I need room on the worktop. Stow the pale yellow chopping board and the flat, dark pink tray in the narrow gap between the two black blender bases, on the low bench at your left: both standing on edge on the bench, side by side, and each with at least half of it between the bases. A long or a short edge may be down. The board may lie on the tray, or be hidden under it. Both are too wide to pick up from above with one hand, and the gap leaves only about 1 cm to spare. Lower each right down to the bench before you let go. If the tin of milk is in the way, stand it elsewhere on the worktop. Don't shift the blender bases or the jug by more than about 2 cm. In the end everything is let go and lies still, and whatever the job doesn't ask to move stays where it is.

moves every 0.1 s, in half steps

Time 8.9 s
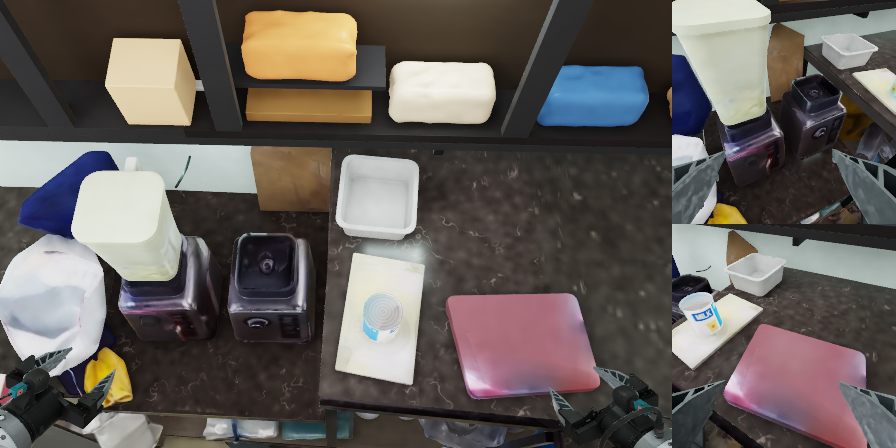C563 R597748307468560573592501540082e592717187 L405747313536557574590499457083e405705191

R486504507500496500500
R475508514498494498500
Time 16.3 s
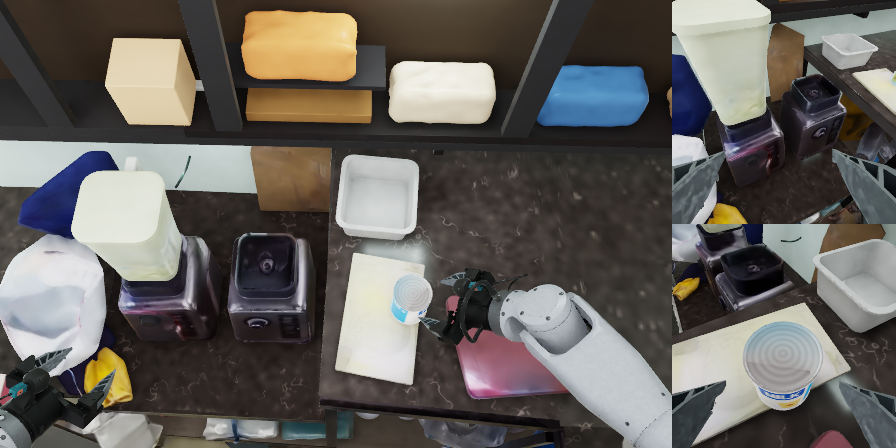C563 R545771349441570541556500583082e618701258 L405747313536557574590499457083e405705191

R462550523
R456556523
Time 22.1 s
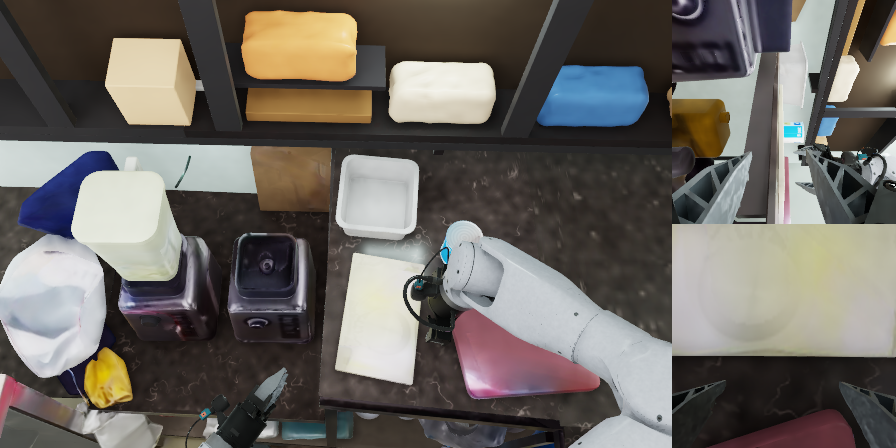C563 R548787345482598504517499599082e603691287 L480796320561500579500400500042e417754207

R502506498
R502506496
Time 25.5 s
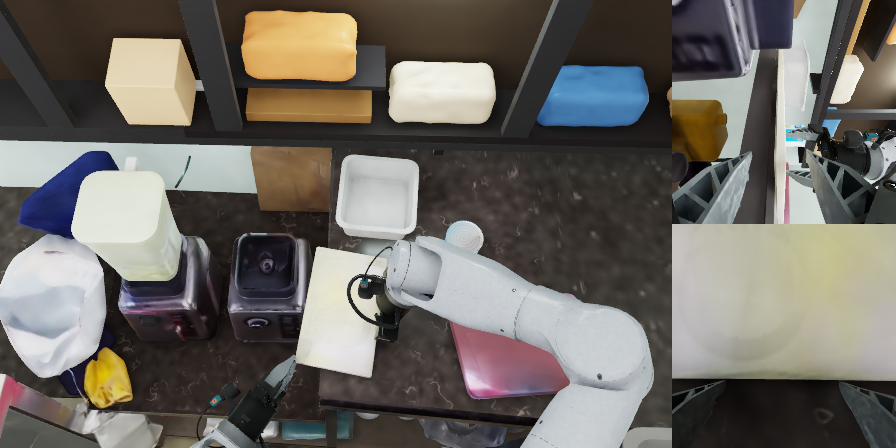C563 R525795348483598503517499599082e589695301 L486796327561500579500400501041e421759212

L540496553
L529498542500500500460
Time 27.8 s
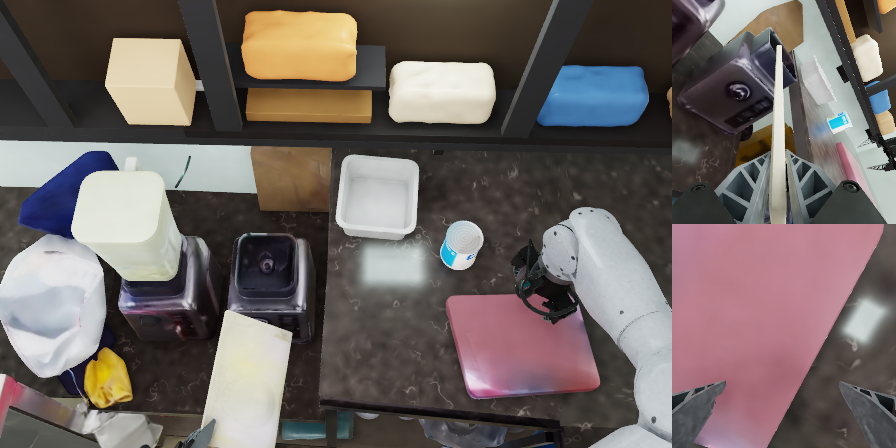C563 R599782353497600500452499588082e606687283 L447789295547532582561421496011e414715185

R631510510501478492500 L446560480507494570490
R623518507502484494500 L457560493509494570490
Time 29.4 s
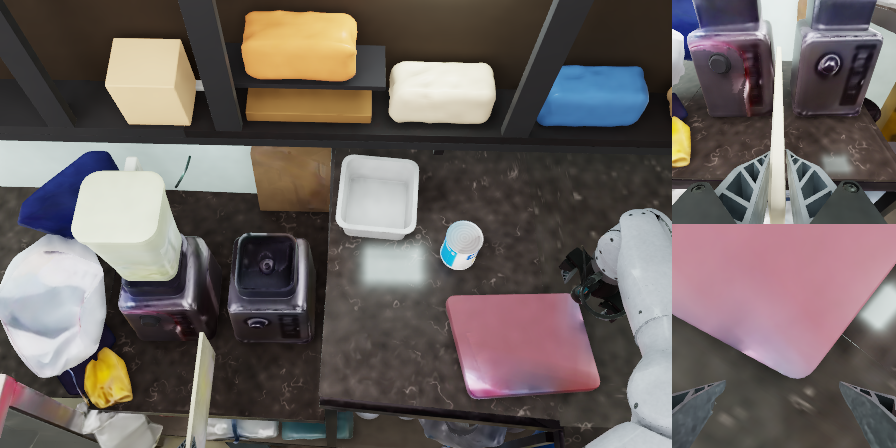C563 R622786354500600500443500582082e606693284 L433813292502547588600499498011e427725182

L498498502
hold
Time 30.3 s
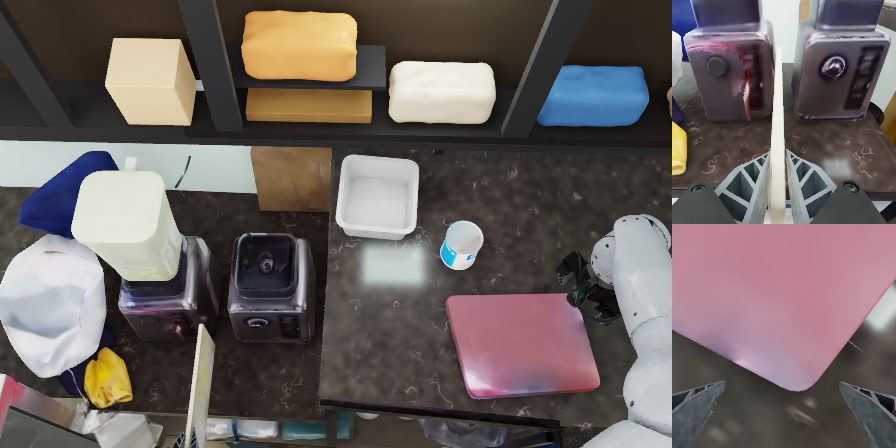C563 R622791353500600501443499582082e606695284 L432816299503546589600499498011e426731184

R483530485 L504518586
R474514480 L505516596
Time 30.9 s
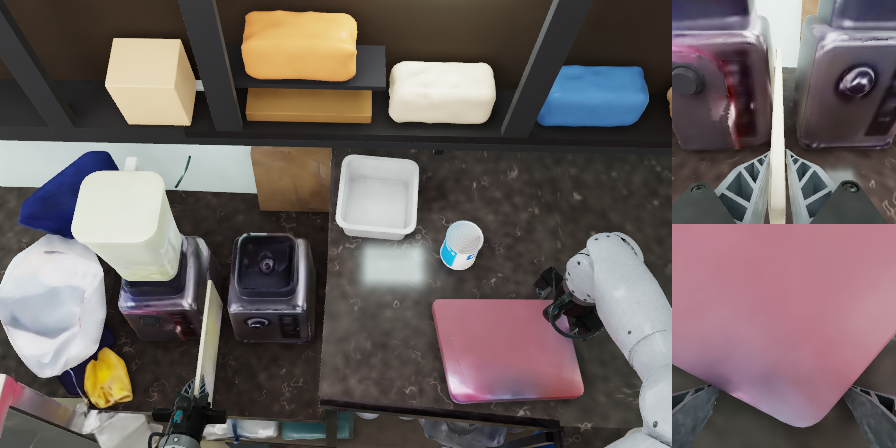C563 R610794347501600501445500583082e610693279 L433822326503546589600499497011e425752201

R427498461500502502500 L503514594
R427498461500504502500 L503510590
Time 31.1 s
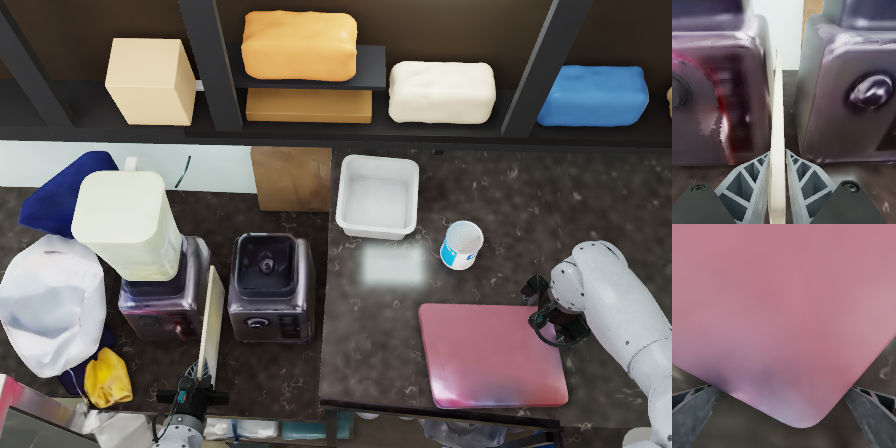C563 R603794343500600501446500584082e611692276 L433823335503546589600499497011e425758207

R427498461 L504508578
R427498461498502500500 L505506572
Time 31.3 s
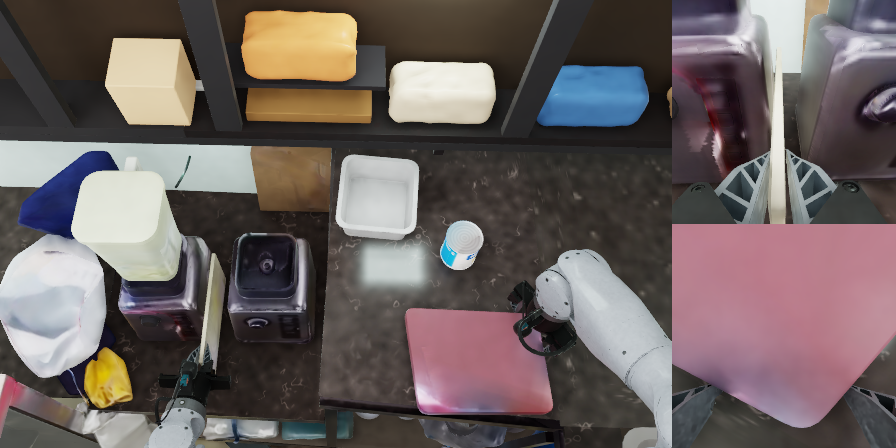C563 R596794339500600501447499585082e612692274 L433824342503546589600499497011e425762213

R427498461498502500500 L504510560
R427500461500502502500 L504512554
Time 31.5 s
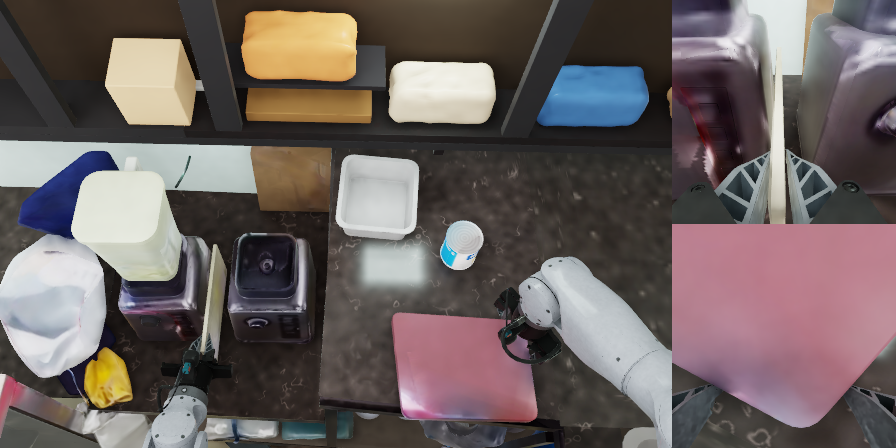C563 R589794336501600501449500586082e612692273 L433825347503546589600499497011e426764218

R429500461500502502500 L505516534
R427500461498502502500 L503518516
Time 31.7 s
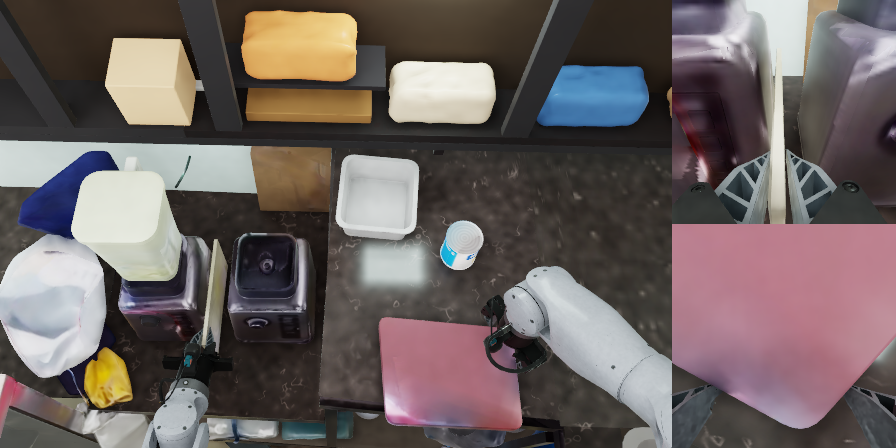C563 R582794332500600501450499587082e613692272 L433826351503545589600499497011e426766221

R442498470 L504512504
R458498479500500500500 L504512498
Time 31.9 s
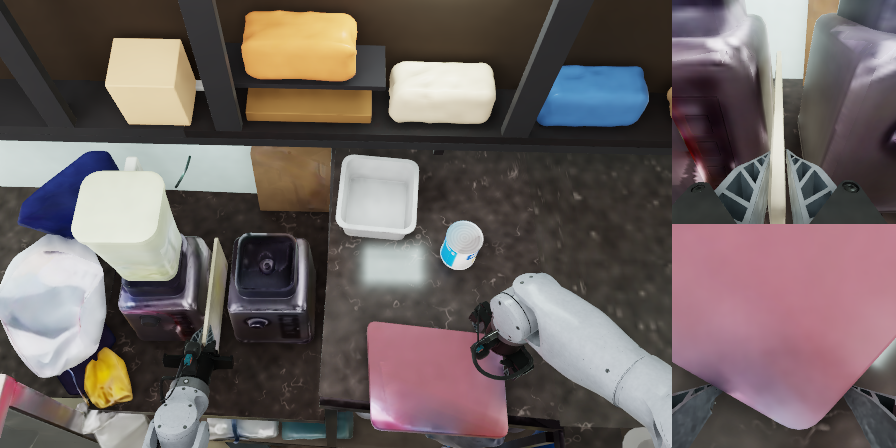C563 R577794329500600500451500587082e613691273 L433826351503544590600499497011e426766222

R479498490e502506498 L504512496
R490498497 L504512496
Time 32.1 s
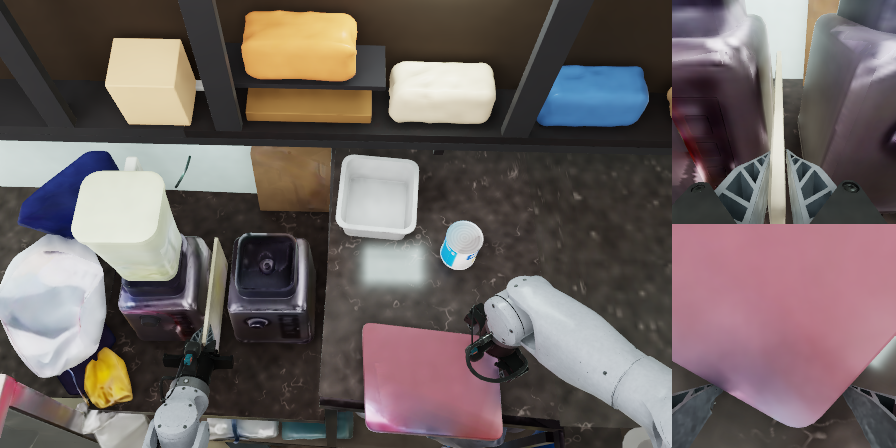C563 R575794329500600501450499587082e613692273 L433826352503544590600499497011e426766222

L504512494
L504512494
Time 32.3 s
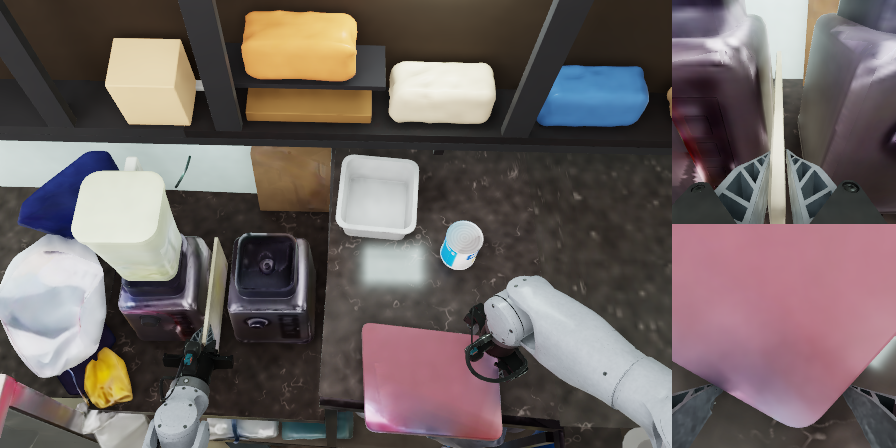C563 R575794329500600501450499587082e613692272 L433826352503544590600499497011e426766222

L504510494
L504510494
L504510494
L504510494
R512496503 L504506494498500500514
R525492508 L504502494498500500512
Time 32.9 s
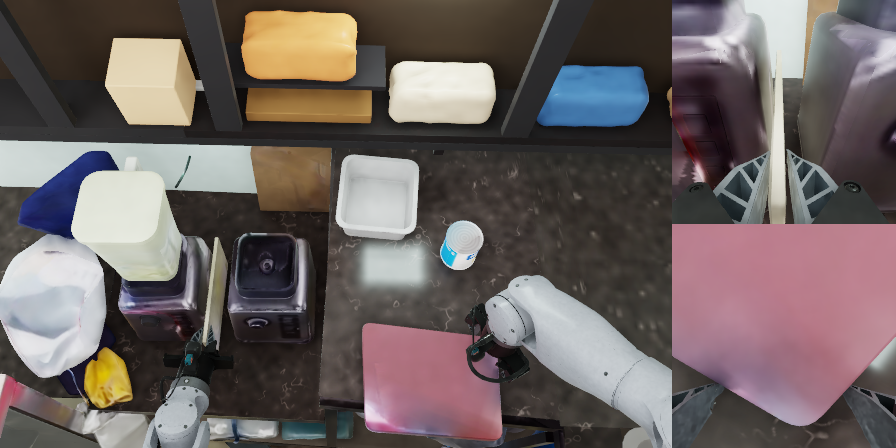C563 R576794329500600500450500587082e613692272 L434827351503545589600499497017e427766222

R554478526 L501496484498500500510
R577466538 L498486478
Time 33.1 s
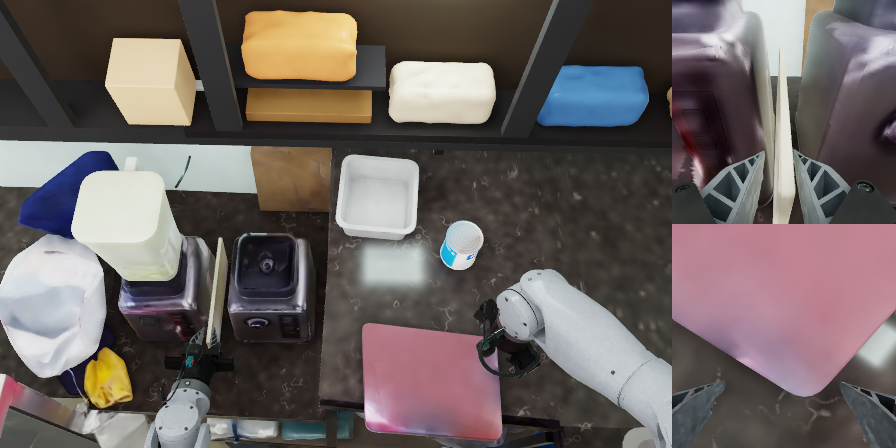C563 R582792331499600500449500586082e614692271 L434826350503545589600499497022e427765220

R588456548 L496474450
R586452546 L495462428
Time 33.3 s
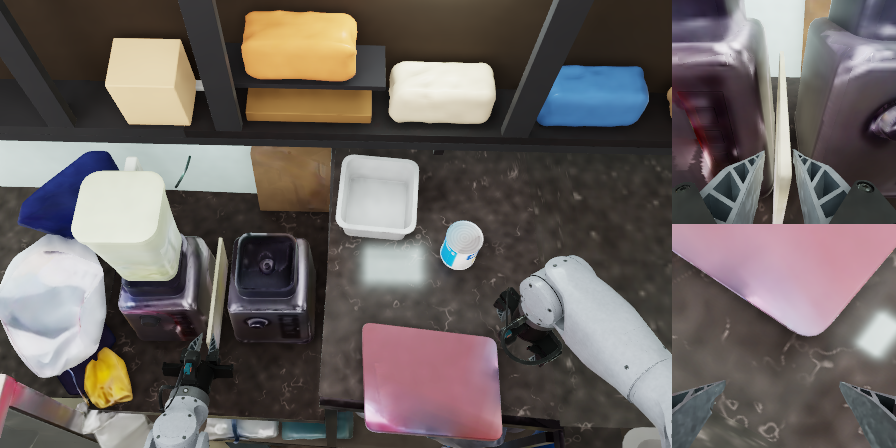C563 R591787335500600499450500586082e614692270 L434823344503545589600499497022e426763215

R561460536 L497456412502502504500
R540474525 L501450408504506506500
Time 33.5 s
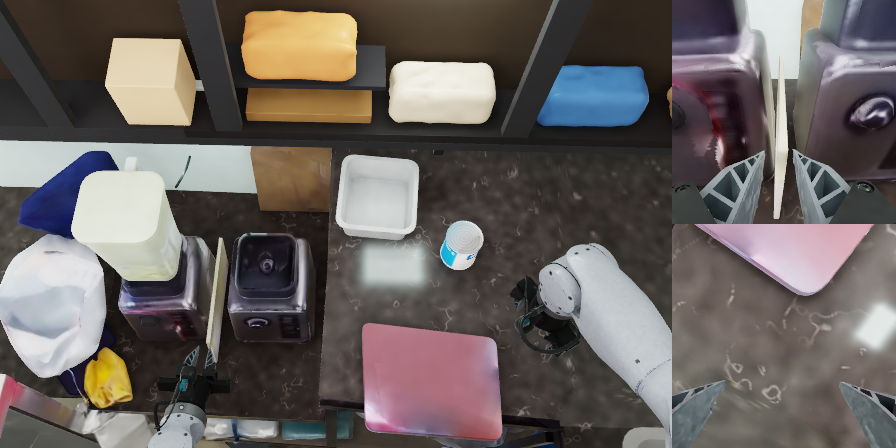C563 R596784338500600500450500587082e614691269 L434818336504543590600500496022e425758207

R517488513 L520446418519520519500
R504494506 L537442433532532530500
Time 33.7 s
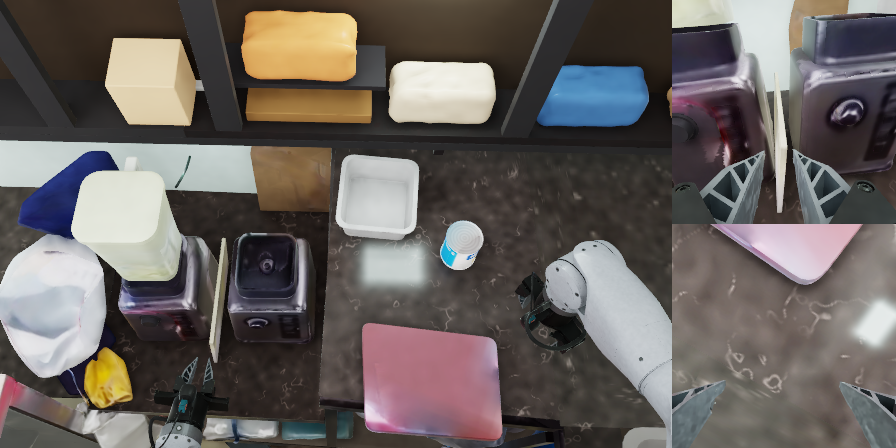C563 R598783339500600500451500587082e614691269 L436812329508535594599509488022e423751200

R498496502 L550450438535538534500
R498496502 L552448444537540535500
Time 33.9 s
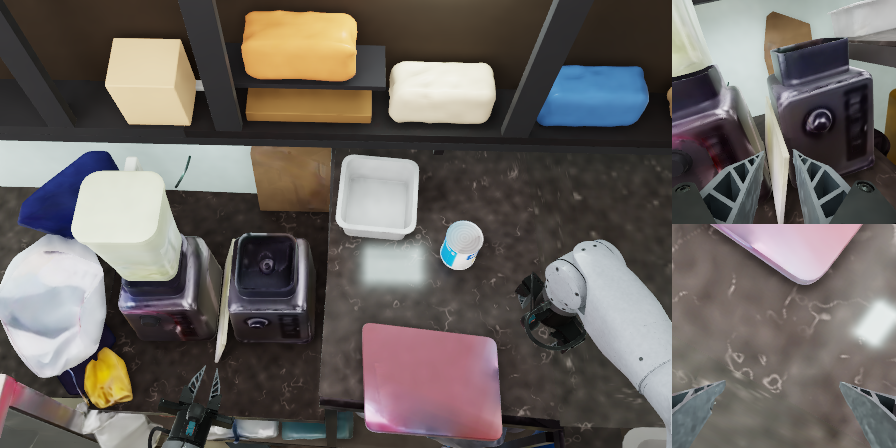C563 R598783339500600500451500587082e614691269 L442805323518523596594524477022e421747197

L550452444537540537500
L552458442537540537500
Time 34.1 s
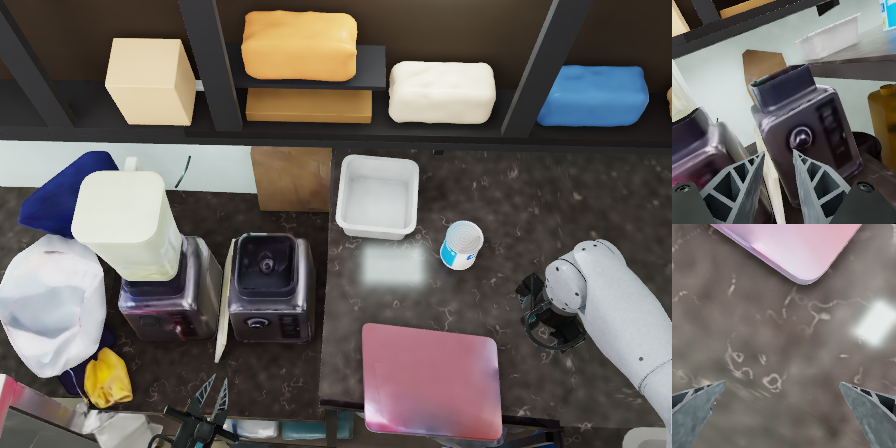C563 R598783339500600500451500587082e614691269 L448800318530512595585541468022e420744195

L556464444539538537537
L560468443539538535537
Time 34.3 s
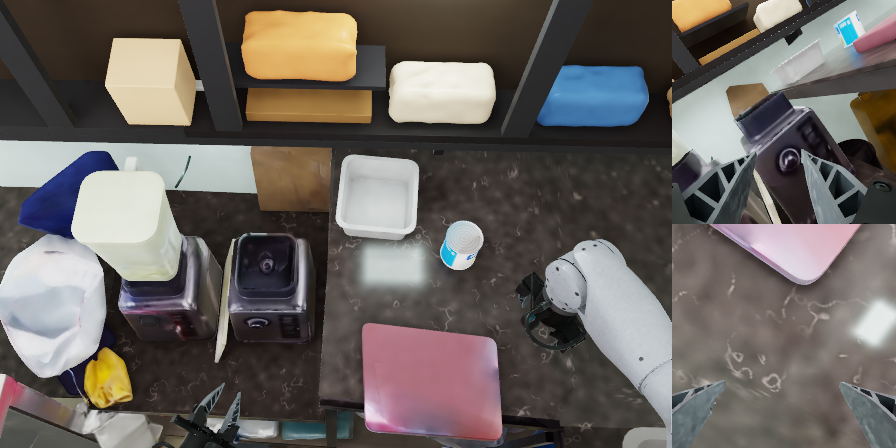C563 R598783339500600501451499587082e614691269 L455796312543503590573557463044e420742194

L564476443539538535524
L568480443539538535506
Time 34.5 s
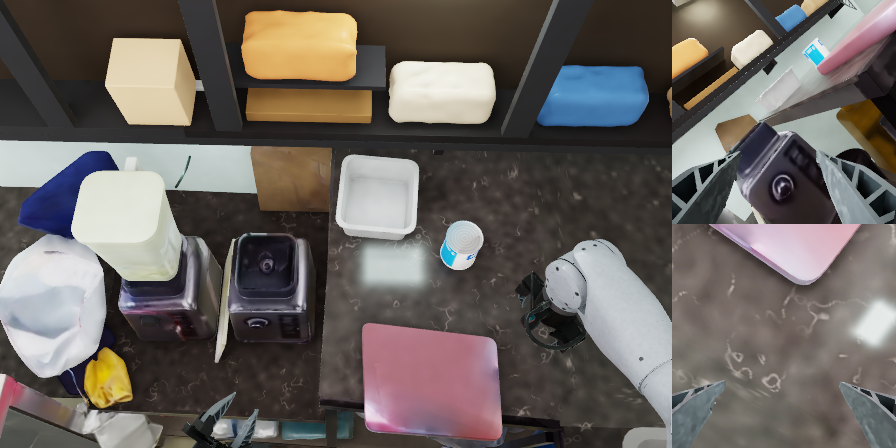C563 R598783339500600501451499587082e614691269 L462794305556497583559572463058e422742193

L574488444541536535500e496504506
L578490446541536535500e477502516
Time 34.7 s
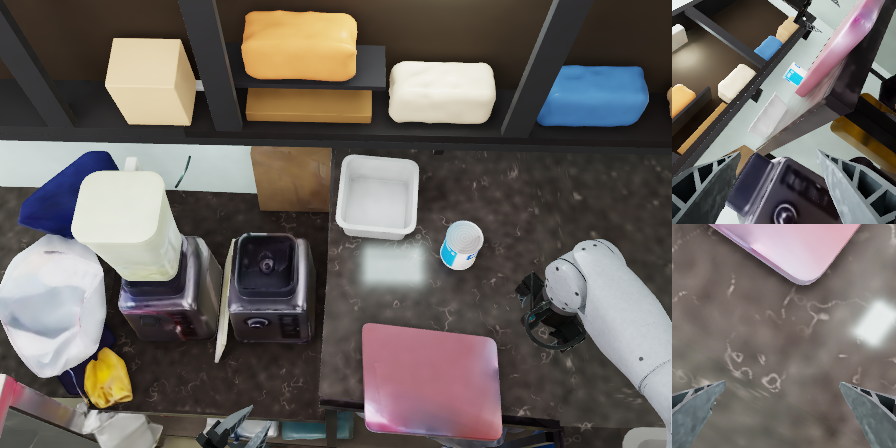C563 R598783339500600501451499587082e614691269 L470792299567493574544584468058e422743193

L596496449539540535500
L605496456541540535500
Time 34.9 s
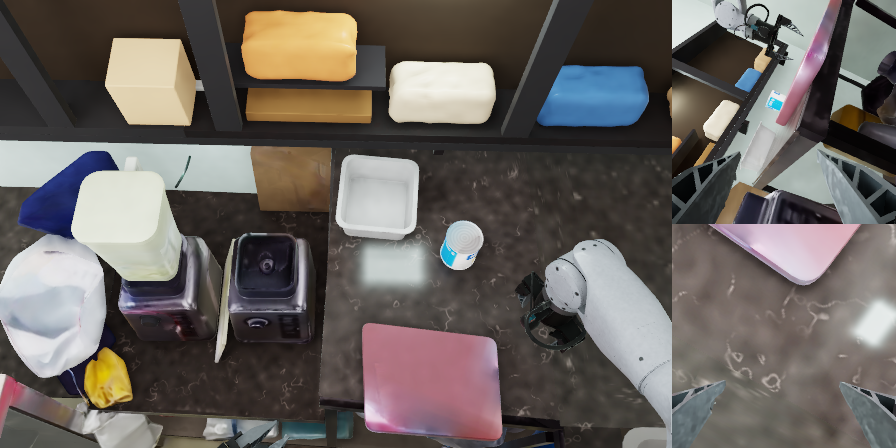C563 R598783339500600501451499587082e614691269 L480793294578494563527593475059e420744195

L618494473540538531500e471524538
L625496483536536527500e475532546
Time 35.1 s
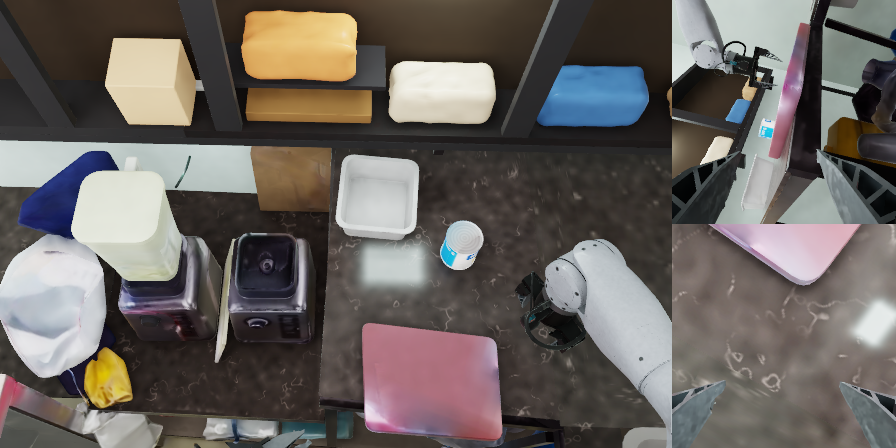C563 R598783339500600501451499587082e614691269 L492794291586496551513598485059e418747199

L616496493528530522500
L601494505523522516500
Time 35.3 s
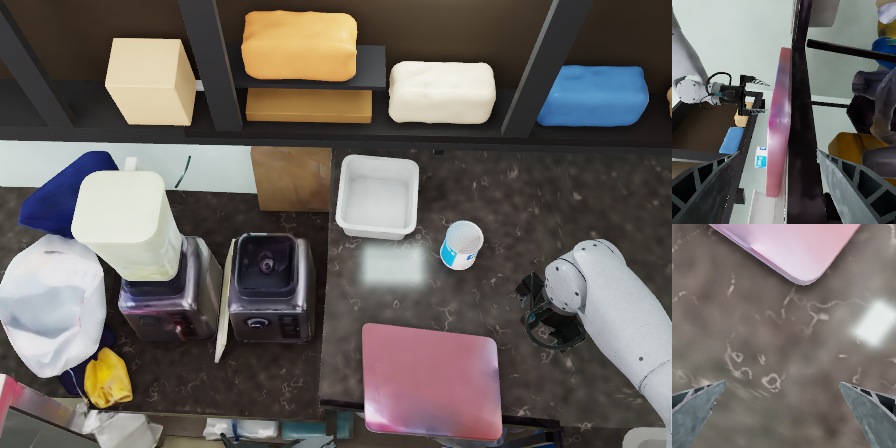C563 R598783339500600501451499587082e614691269 L504794290591499542504600493059e418750203

L569492509517514511500
L545492509510508505500
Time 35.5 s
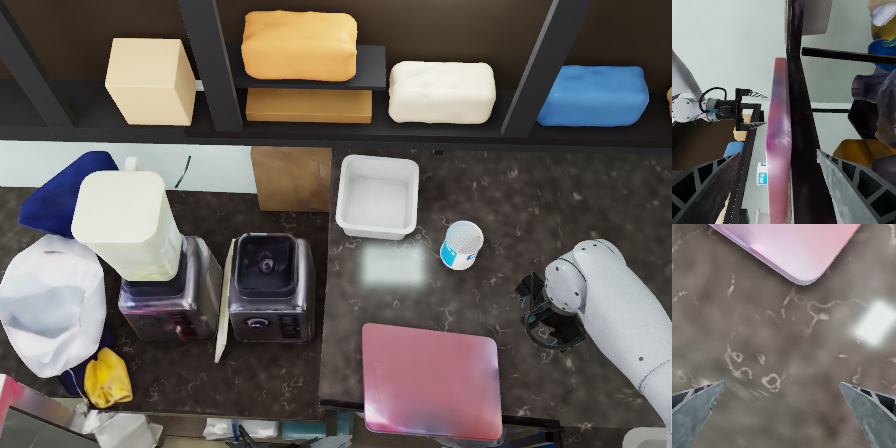C563 R598783339500600501451499587082e614691269 L510794291593500538501600498059e420753205

L520496504504502504500
L506496504
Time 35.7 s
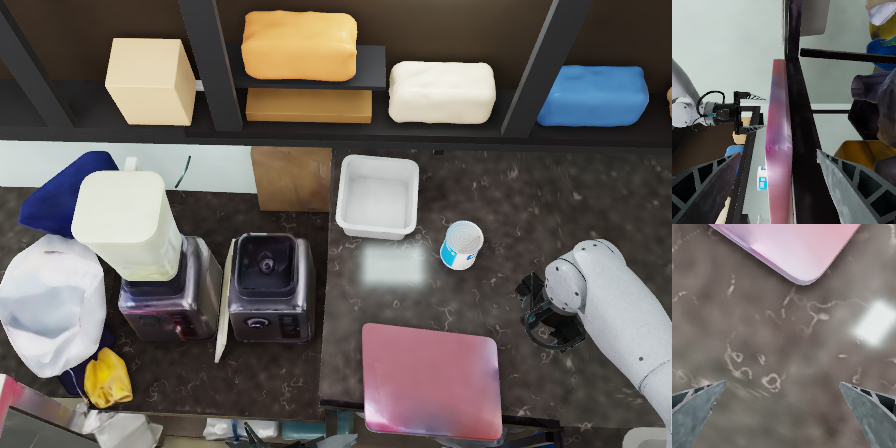C563 R598783339500600501451499587082e614691269 L511794291593501537500600499059e420754205

hold
hold
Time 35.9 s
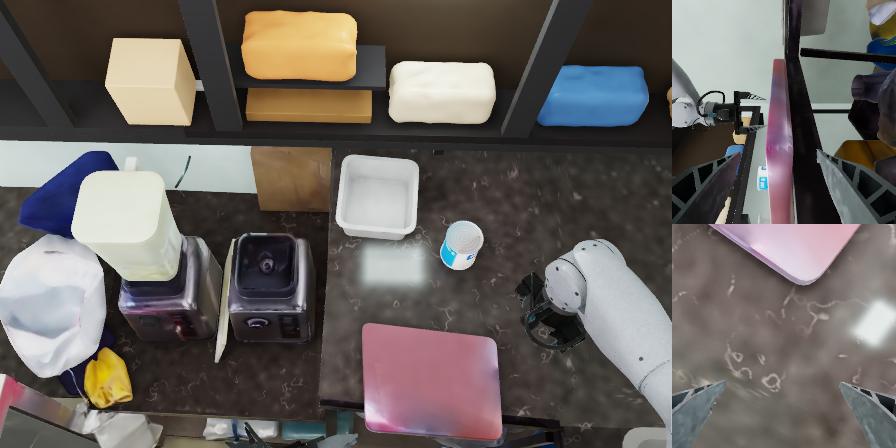C563 R598783339500600501451499587082e614691269 L511793291593501537500600499059e420754205

hold
L510498503
L521500508
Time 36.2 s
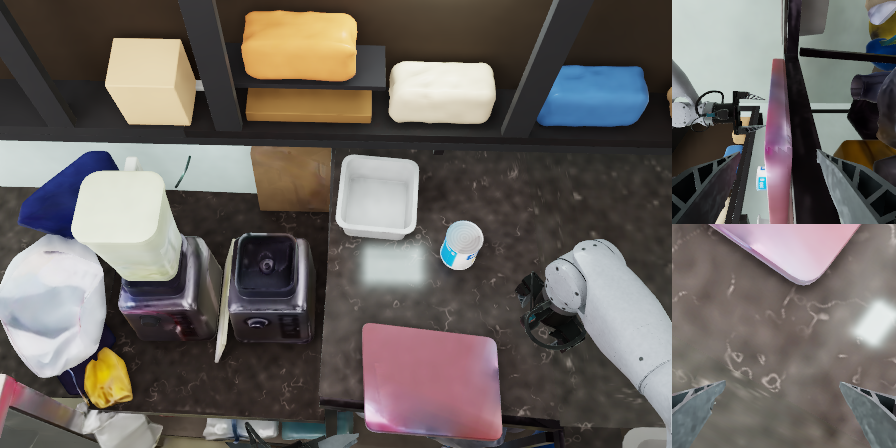C563 R598783339500600501451499587082e614691269 L513794292593501538499600499059e421755206

L542500519
L556502526
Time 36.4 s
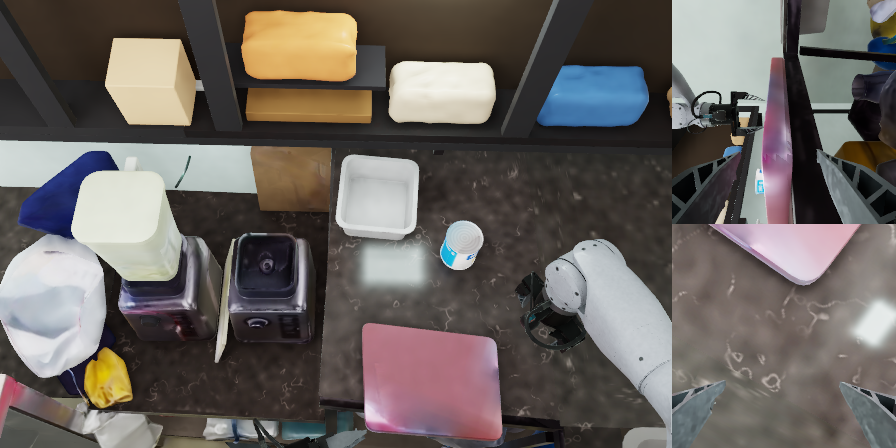C563 R598783339500600501451499587082e614691269 L517794294593501538499600499059e424757207

L562498527
L562496525
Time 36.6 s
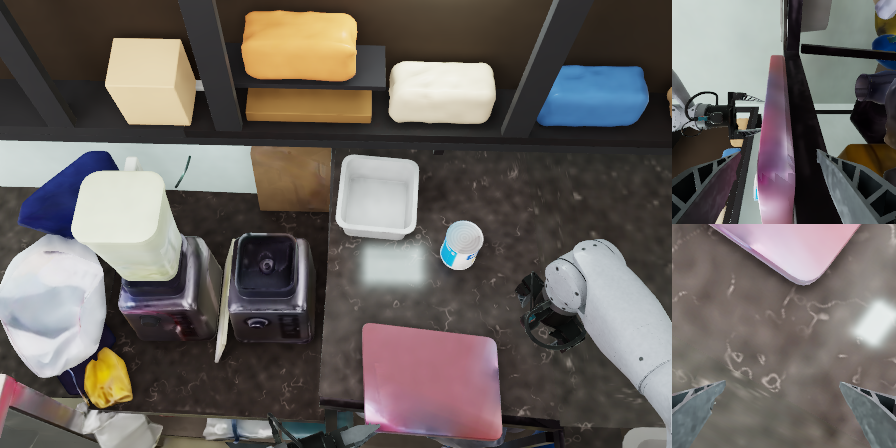C563 R598783339500600501451499587082e614691269 L523794296593501538499600499059e428760208

L548496521502500498460
L533498516502500498460
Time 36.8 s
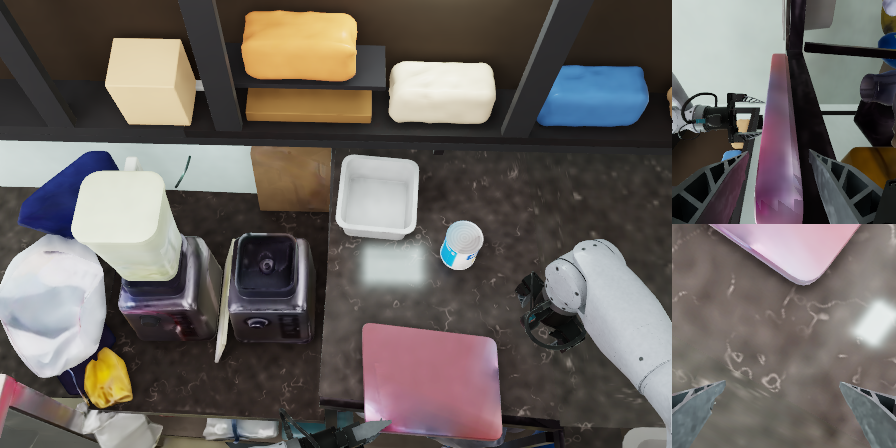C563 R598783339500600501451499587082e614691269 L527794298593500538500600499036e431762210

L517502509500500500460
L506500504500500500473
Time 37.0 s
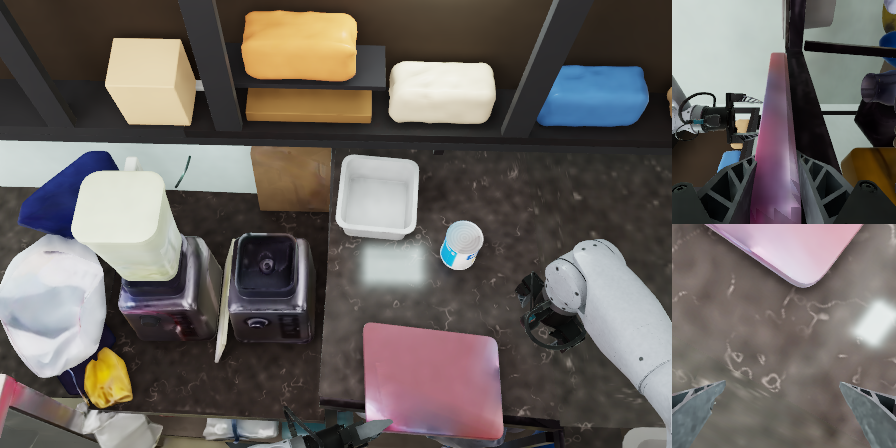C563 R598783339500600501451499587082e614691269 L529794298593500538500600499024e432763211

L502500500500500500477
L500500500500502500477
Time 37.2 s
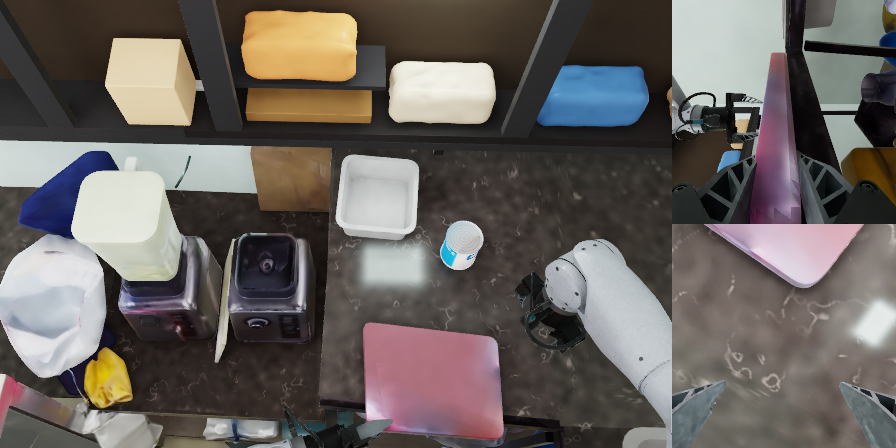C563 R598783339500600501451499587082e614691269 L529794298593500538500600499024e433763211

L500500500500500500477
hold
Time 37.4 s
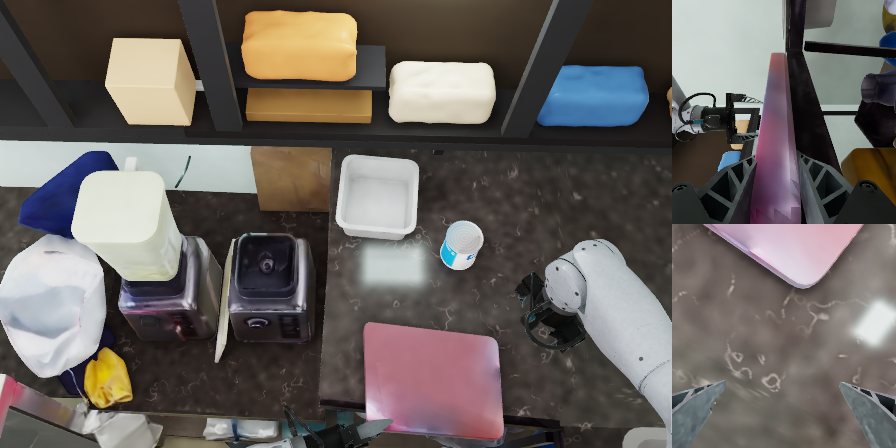C563 R598783339500600501451499587082e614691269 L529794299593500538500600499024e433763211

hold
hold
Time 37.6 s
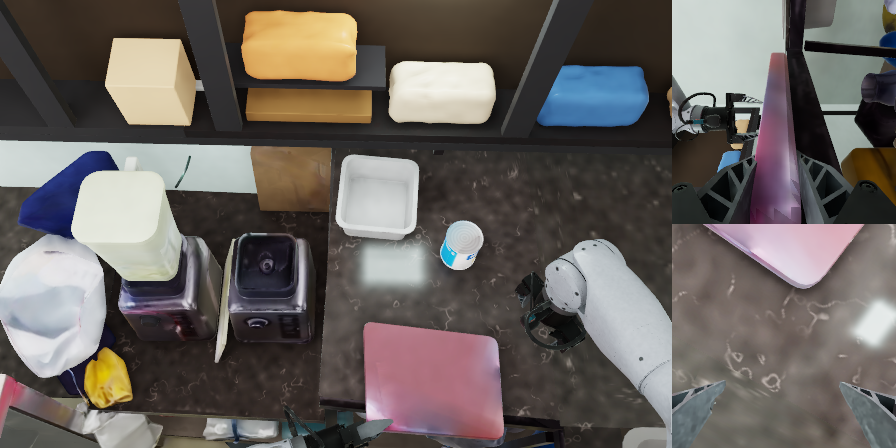C563 R598783339500600501451499587082e614691269 L529794299593500538500600499024e433763211

hold
L500486498
L500472498
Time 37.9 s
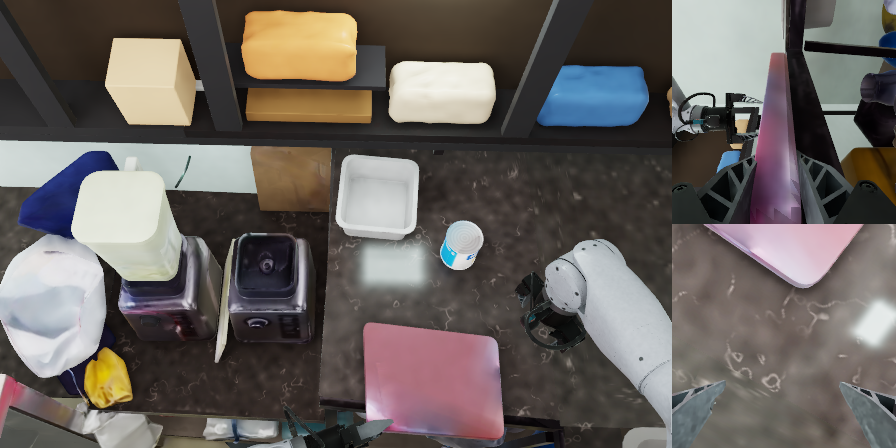C563 R598783339500600501451499587082e614691269 L529793298593501538499600499024e432762210

L488444497498498496490
L476418498497496492490
